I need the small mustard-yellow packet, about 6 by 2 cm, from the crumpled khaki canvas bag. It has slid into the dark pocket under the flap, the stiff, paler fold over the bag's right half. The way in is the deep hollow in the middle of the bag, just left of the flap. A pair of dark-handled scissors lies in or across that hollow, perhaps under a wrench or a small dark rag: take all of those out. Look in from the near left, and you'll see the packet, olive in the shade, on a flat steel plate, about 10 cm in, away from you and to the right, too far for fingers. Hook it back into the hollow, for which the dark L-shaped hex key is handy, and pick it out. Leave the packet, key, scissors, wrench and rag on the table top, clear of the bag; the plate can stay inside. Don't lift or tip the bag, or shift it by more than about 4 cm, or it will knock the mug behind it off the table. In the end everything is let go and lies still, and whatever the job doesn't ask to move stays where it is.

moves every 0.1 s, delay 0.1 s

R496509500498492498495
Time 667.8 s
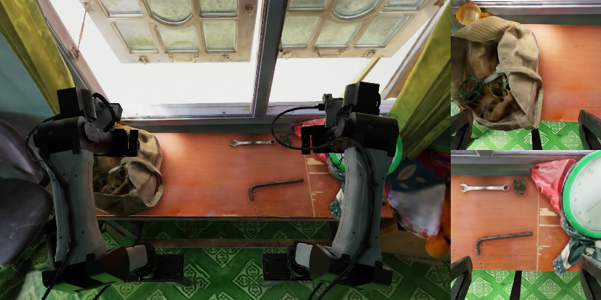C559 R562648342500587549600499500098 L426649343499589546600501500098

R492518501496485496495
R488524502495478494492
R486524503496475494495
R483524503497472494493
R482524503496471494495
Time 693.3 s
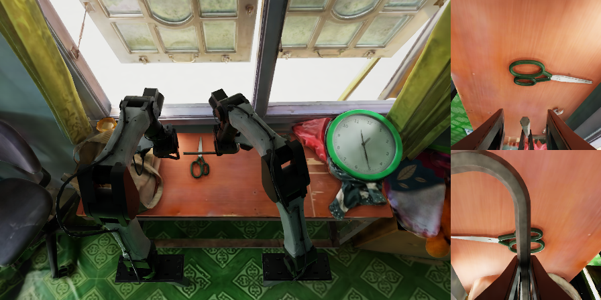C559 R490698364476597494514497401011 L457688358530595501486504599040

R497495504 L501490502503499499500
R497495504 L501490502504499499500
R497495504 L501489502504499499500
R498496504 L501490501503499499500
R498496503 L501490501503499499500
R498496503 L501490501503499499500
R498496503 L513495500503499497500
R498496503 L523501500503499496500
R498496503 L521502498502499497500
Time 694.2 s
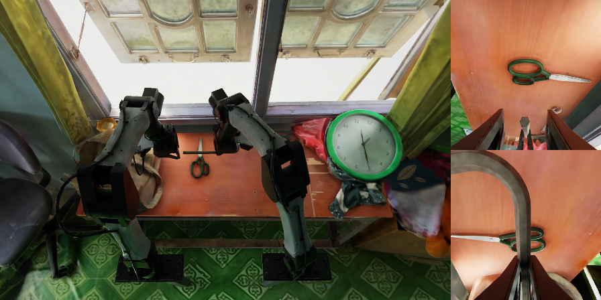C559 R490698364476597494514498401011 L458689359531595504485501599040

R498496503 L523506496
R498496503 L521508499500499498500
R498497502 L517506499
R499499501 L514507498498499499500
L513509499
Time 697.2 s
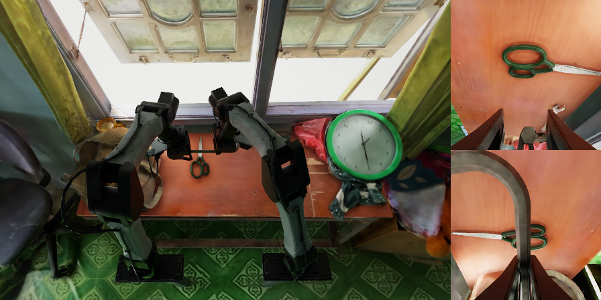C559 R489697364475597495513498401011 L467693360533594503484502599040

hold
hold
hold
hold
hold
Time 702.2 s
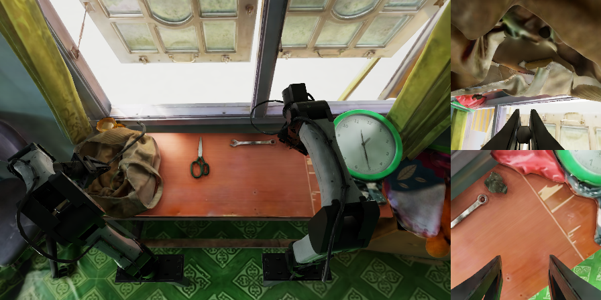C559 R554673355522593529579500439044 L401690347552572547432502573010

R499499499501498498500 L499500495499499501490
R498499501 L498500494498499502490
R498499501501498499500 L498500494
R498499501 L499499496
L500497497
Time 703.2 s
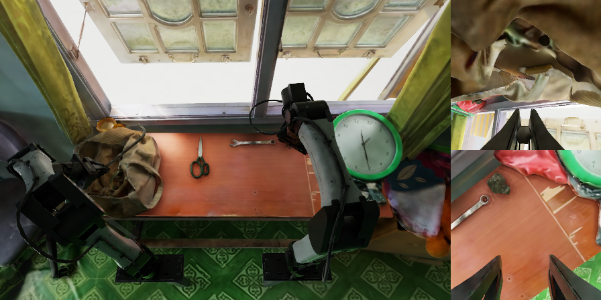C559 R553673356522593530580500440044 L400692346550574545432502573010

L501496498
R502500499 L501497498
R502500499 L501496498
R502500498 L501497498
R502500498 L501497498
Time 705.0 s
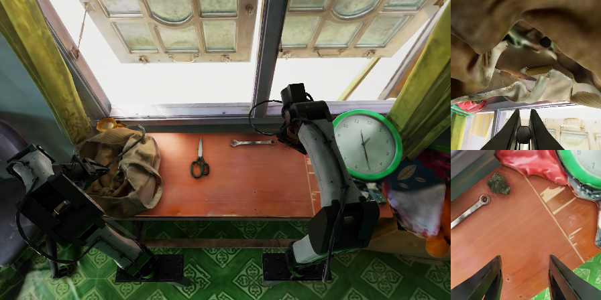C559 R553673356522593530581500441044 L400692345550574545431502573010

L501495501
L501496501
L491498488497502503490
L482500476493504505490
L474502471491506507490
L465503473493507510490
L464505472493507510491
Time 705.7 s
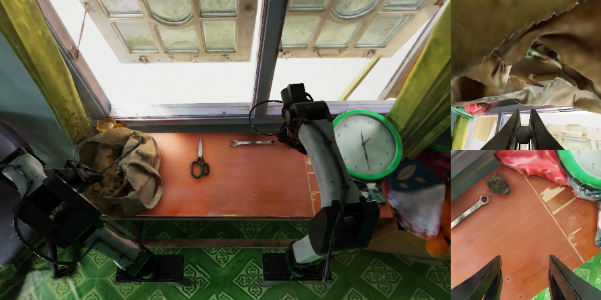C559 R553673356522593530581500441044 L395690336549579537433506574010

L468505476494506508490
L468503476494506509490
L466503475494505509490
L471503479495504507490
L470504478494505508490
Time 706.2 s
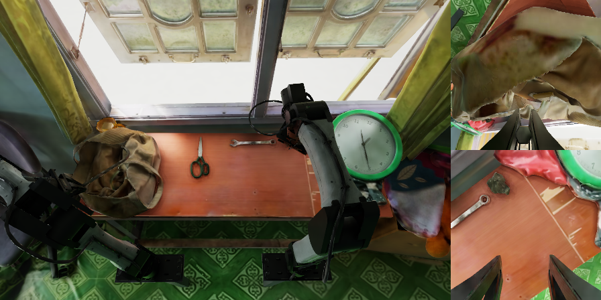C559 R553673356522593530581500441044 L383690326541586531434504575010

L469504477493506508491
L466504476492506510490
L465505476491506510491
L468506481490508511490
L470507486489510511490
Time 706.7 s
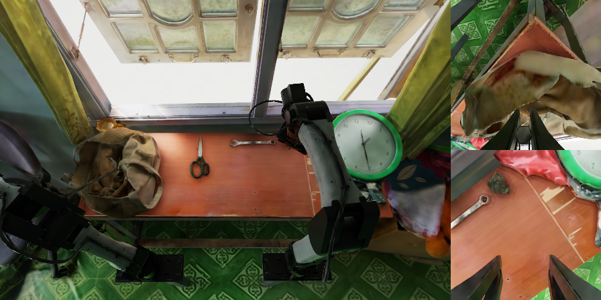C559 R553673356522593530581500441044 L372690318532592523438502579010

L473508498489512513491
L475509508489513515491
L482508509492511511490
L490509513492510509490
L493510512491509508491
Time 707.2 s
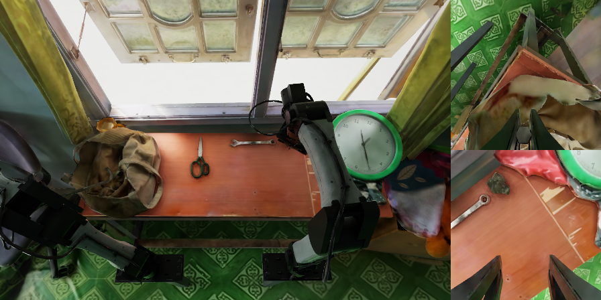C559 R553673356522593530581500441044 L365691319521597512448501585010

L494509511492507507490
L498508509493506505491
L498507507494504505491
L501506507494504504491
L503506506495503503490
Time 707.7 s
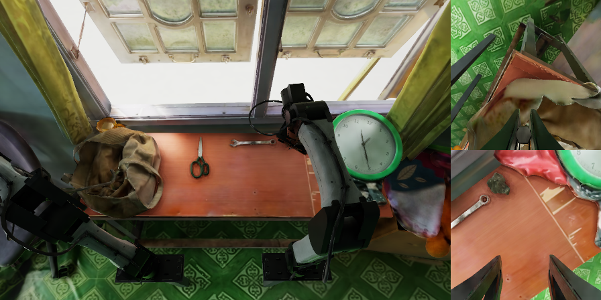C559 R553673356522593530581500441044 L366692323515599506455502589010

L504506505495503503490
L503506504495502503490
L501503503498501502491
L498501502502499501490
L497500501
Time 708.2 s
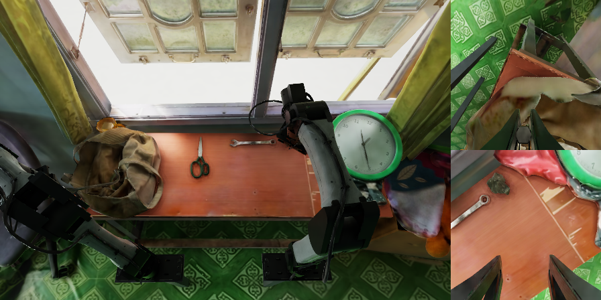C559 R553673356522593530580500441044 L367694325515599505458502591010

hold
hold
hold
hold
hold
hold
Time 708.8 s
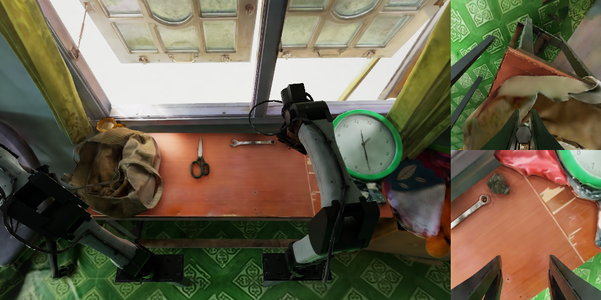C559 R553673356522593530580500441044 L367694326515599506458501591011

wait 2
L509502507500499501490
L518505516501497501490
L526506517500495499490
L531505518500495498490
L532505516502493497490
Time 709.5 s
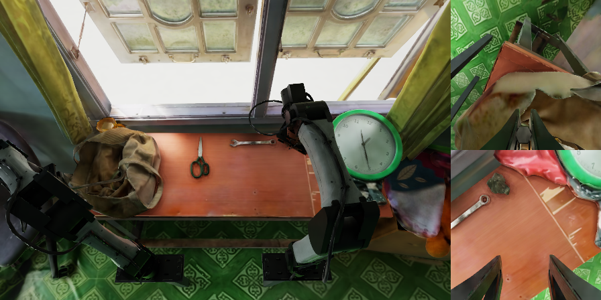C559 R553673356522593530580500441044 L372696329514599506455501589011

L532505515503491496490
L533506517504488493490
L533507520506487491490
L530516523505486487490
L527523523503486483490
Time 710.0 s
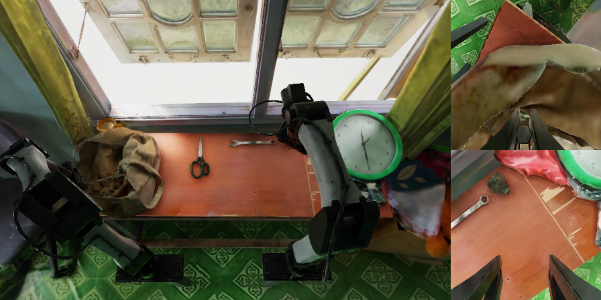C559 R553673356522593530580500441044 L383700334519597513444500583011

L527522521501487483490
L529523519499488484490
L530521513495489484490
L529518509493490485490
L518512508490492493490
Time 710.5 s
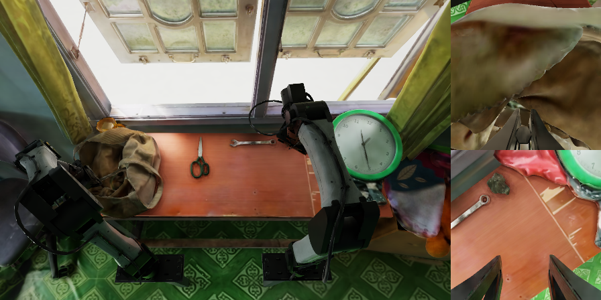C559 R553673356522593530580500441044 L390705340529594517433507574011

L509506509488494501490
L506498511491496507490
L502491515494498512490
L498492505492497509490
L492493494490497507490
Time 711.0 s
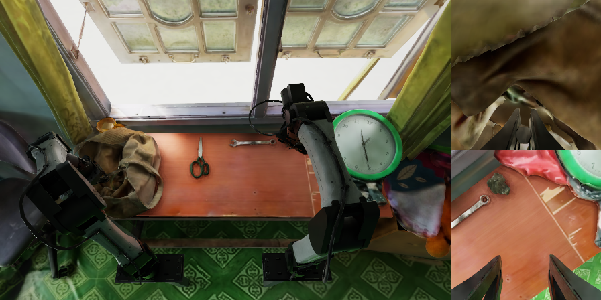C559 R553673356522593530580500441044 L395704343525596510430511570011

L485491489491495507490
L482489487492496508490
L483491484492498509490
L484493481492499509490
L487495477492501508490
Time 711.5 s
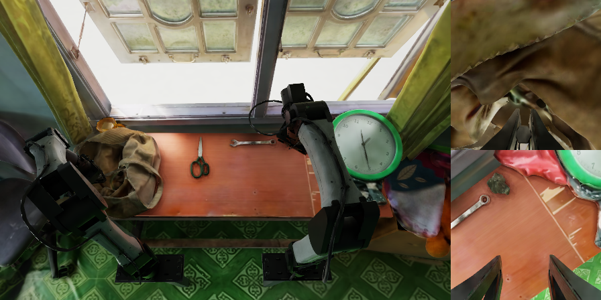C559 R553673356522593530580500441044 L392701339521598505427512568011

L491498473491503507490
L492497472491504507490
L492495473490505508490
L488491478490507510490
L485487482491509512490
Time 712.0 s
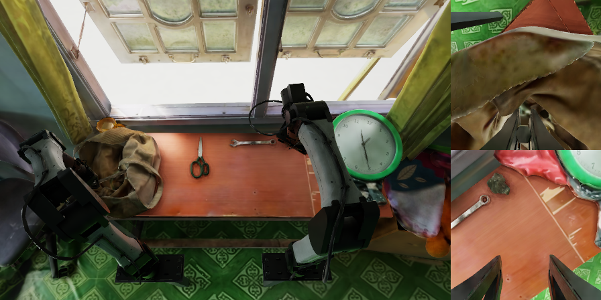C559 R553673356522593530580500441044 L390698333513599499428510568011

L481486487493511513490
L477484491495513514490
L475485495497514514490
L474486498498515514490
L475487500498515513490
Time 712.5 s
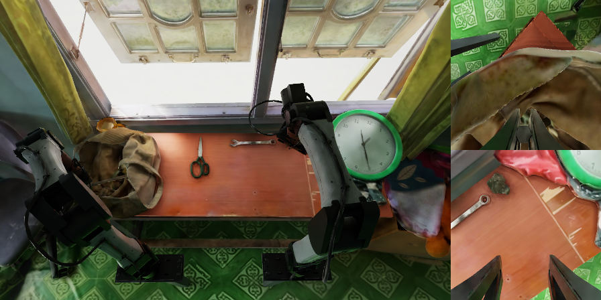C559 R553673356522593530580500441044 L386694329501600495436505577011

L475487501498515512490
L476489502498514511490
L476491503498514510490
L477493504497515510490
L478494506497515509490
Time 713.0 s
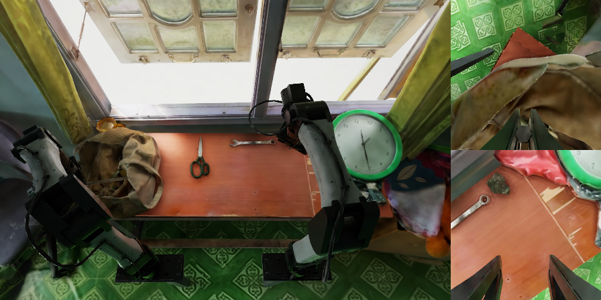C559 R553673356522593530580500441044 L380693331492600497450499586011

L480497508497516507490
L481500510496516506490
L482501511497516506490
L483501513497516506490
L484501514497516506490
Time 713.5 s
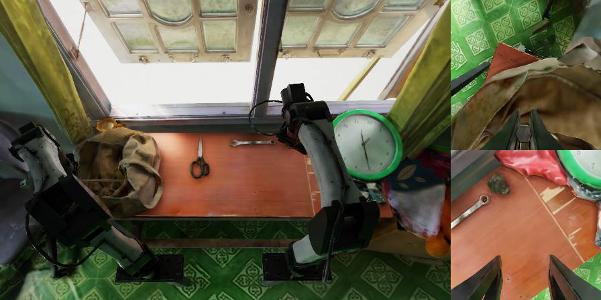C559 R553673356522593530580500441044 L376691333486599500466495594011

L484501514497516506490
L485501516498516506490
L485501517498516506490
L486501519499516505490
L487501521500517505490
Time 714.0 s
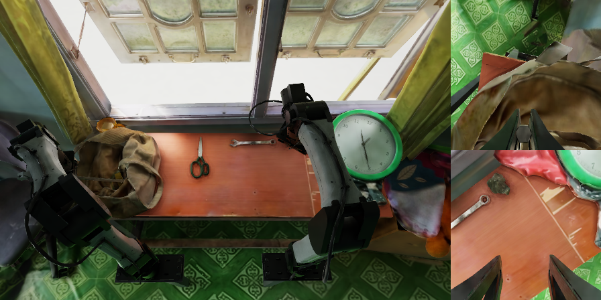C559 R553673356522593530580500441044 L374690337483598506482491598011

L491501519499516504490
L493502517498516503490
L492499502496508495490
L491496490495500488490
L486495485496492486490
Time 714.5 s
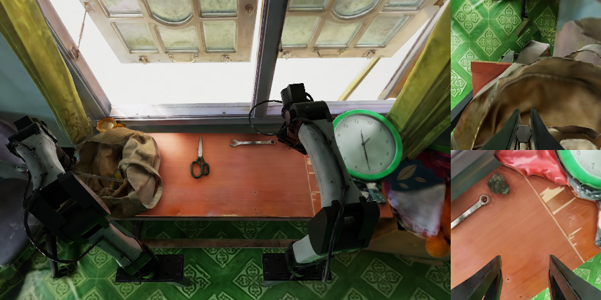C559 R553673356522593530580500441044 L373689338488599506494493600011

L479495487499487488490
L479498489501486489490
L482501487501485489490
L487501484502484487490
L491501484504483486490
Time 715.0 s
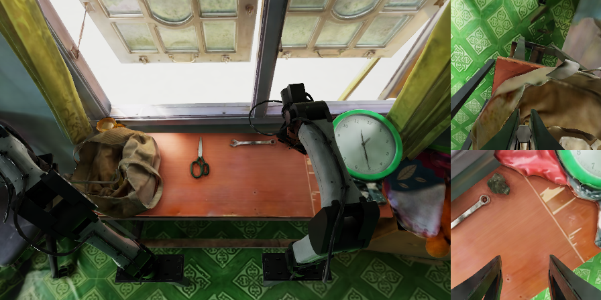C559 R553673356522593530580500441044 L366686328502600504474497596011

L503497482507482484490
L514494481510483484490
L528495488512486483490
L540494494514490483490
L546494507513498485490
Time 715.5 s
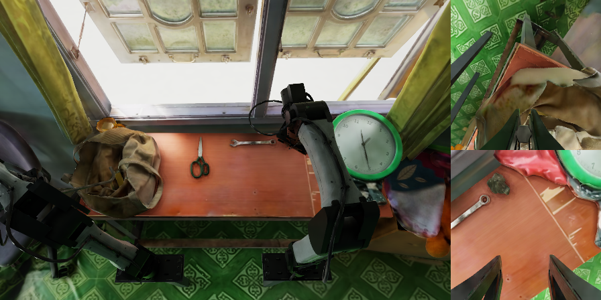C559 R553673356522593530580500441044 L371685319519597515453496588011

L547496517511505486490
L544499521509509487490
L541503522506511488490
L535504520504511490490
L530504517503510491490
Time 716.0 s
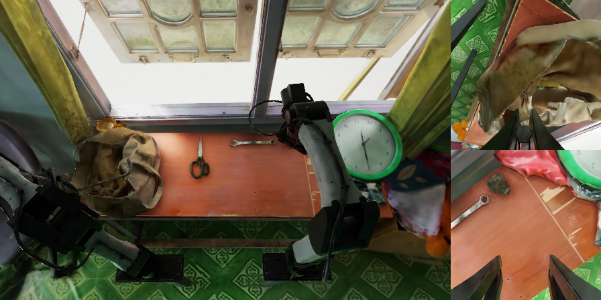C559 R553673356522593530580500441044 L385686324533592521459494591011

L525503514502508492490
L522503512502507493490
L519503510501506494490
L517503509501505494490
L510501507502503496490
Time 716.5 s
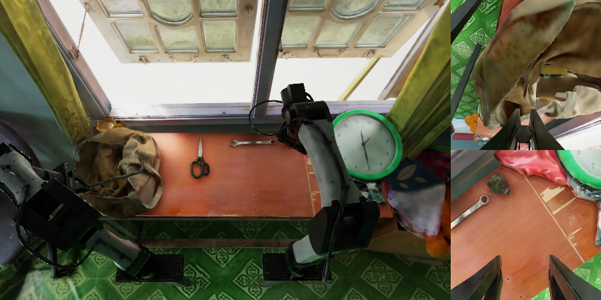C559 R553673356522593530580500441044 L391687327539590519465495593011

L504499505502502498490
L500498503503501500490
L498498503503501501490
L499498504503501501490
L501498503
L502498503
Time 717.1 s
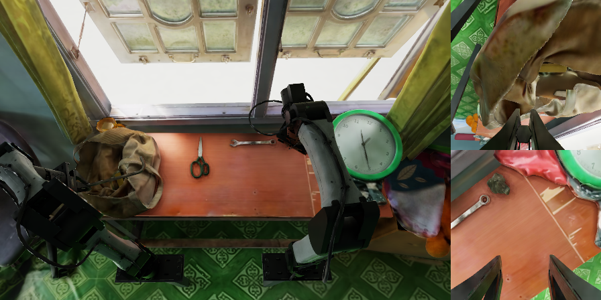C559 R553673356522593530580500441044 L391687327538590520465494594011

L502498502
L502498502
L502499503
L501499503
L502499503
L502499503
L502499502
L502499502
L502499503
L502499502
L502499502
L502499502
L502499503
L502499503
L502499503
L502499502
L502499502
L502499502
L502499503
L502499503
L502499502
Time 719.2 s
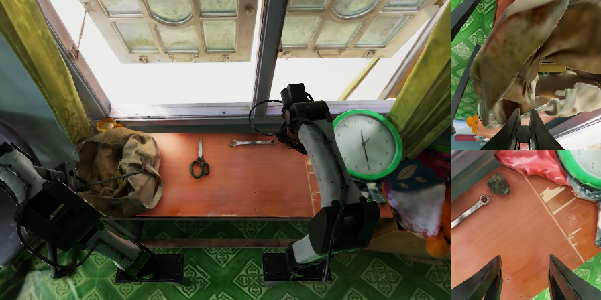C559 R553673356522593530580500441044 L391687328538590520466493594011

L501499502
L516498504500503502490
L530497507499506504490
L536496507498507505490
L539497507497506504490
L539499504496504502490
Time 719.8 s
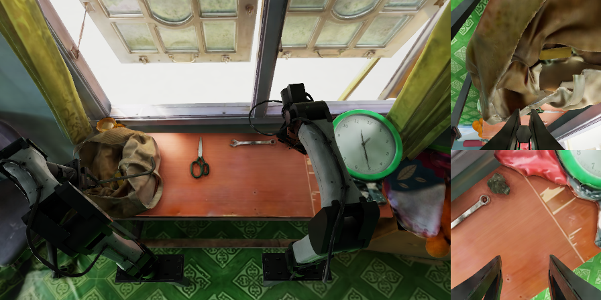C559 R553673356522593530580500441044 L401685330535592519475490596011

L541501503495503501490
L541500504496503501490
L541501505497503502490
L542501504496503501490
L529501502496501501490
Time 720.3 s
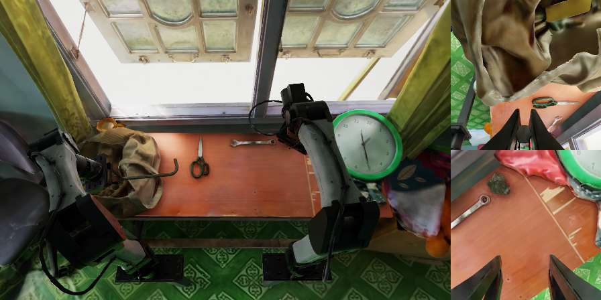C559 R553673356522593530580500441044 L420684332535593514485491599011

L529503503496500501490
L532504504497501501490
L541504504497503500490
L532503503497501500490
L532505503497500499490
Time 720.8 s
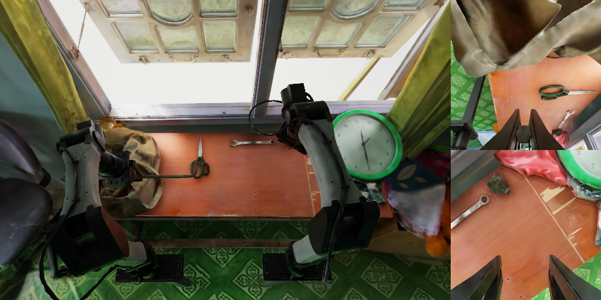C559 R553673356522593530580500441044 L434685334535593510493492599011

L535508504497501499490
L542509503496502498490
L533507502496500498490
L533509502496500498490
L536511503497501497490
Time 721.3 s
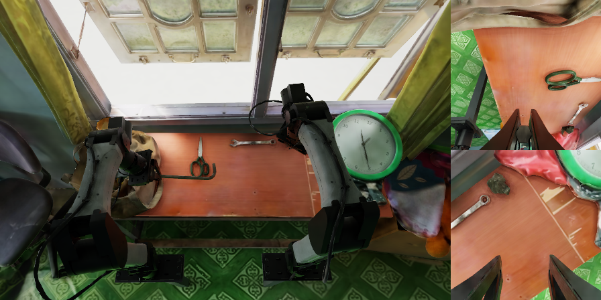C559 R553673356522593530580500441044 L447687336536593507499492600011

L543513502496503497490
L534511501495501497490
L533515501494501496490
L535522503493501496490
L541527502492503495490
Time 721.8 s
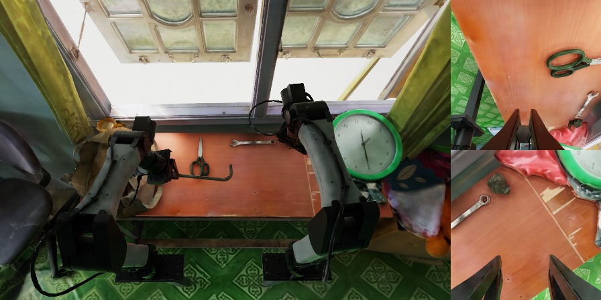C559 R553673356522593530580500441044 L461691338539592506506491599011

L533522499492501496490
L532524498492501495490
L533527500493502494490
L538533499491503494490
L530528496491502495490
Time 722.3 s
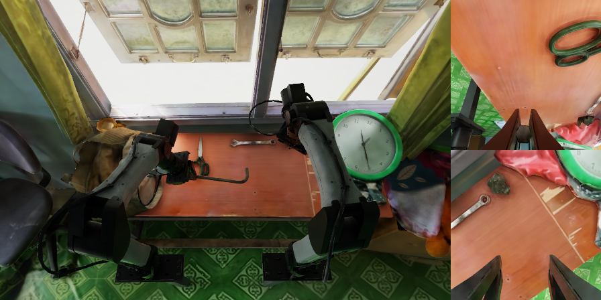C559 R553673356522593530580500441044 L474700340545589501512492599011

L528529495491502495490
L529533497492502495490
L529536496492503495490
L521539492491502497490
L512539491493500498490
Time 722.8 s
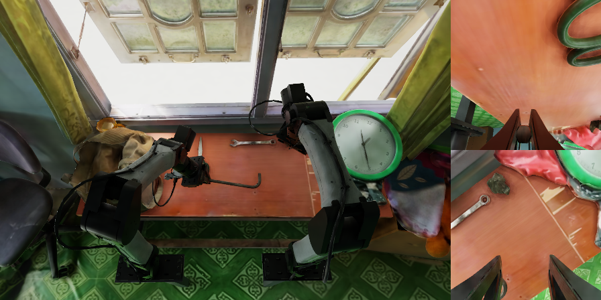C559 R553673356522593530580500441044 L484713341551586497516494599011

L507535492494500499490
L505531491493500500490
L505521493494500500516
L505513494495500499516
L505509494495500499512
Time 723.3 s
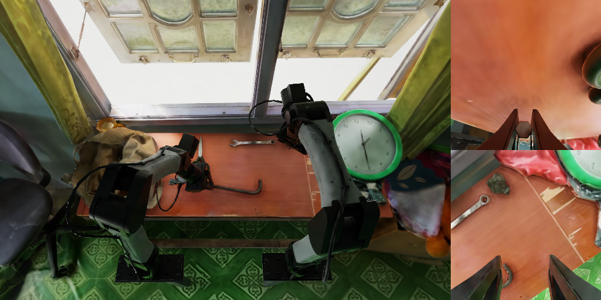C559 R553673356522593530580500441044 L485719340552585495516495599025

L502510494495499501500
L501511494495499502500
L501512494495499503500
L492494501498499504500
L484476508501498506500
